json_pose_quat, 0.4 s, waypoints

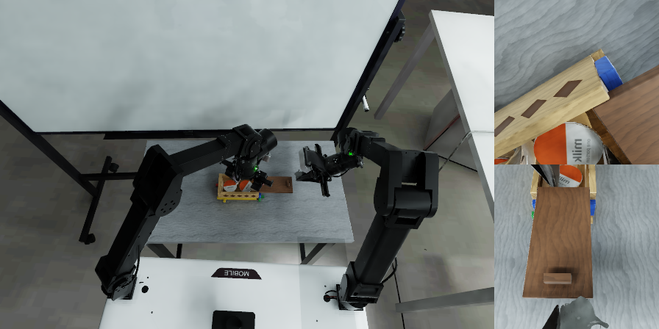R 330 -184 49, -5 74 -67, 100 5 -1, 0. L 316 -12 18, -1 2 -100, -45 -89 -2, 49. Camera -86 -24 817, 51 1 -86, 4 -100 1
{"right": {"position": [0.330, -0.184, 0.049], "rotation": [0.298, -0.630, -0.662, -0.276], "gripper": 0.000}, "left": {"position": [0.316, -0.012, 0.018], "rotation": [0.010, -0.972, 0.233, 0.006], "gripper": 0.049}}

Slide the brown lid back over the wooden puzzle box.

{"left": {"position": [0.314, -0.004, 0.067], "rotation": [-0.030, -0.963, 0.269, 0.000]}}
